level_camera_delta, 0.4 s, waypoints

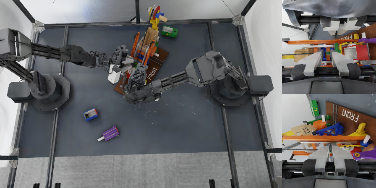R -11 838 382, 25 55 79, -28 83 -49, 0. L -46 819 420, 87 45 18, -32 81 -49, 17. Camera 968, -1 95 30, 100 1 0

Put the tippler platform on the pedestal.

R498494491500500500500 L452500515492486516483
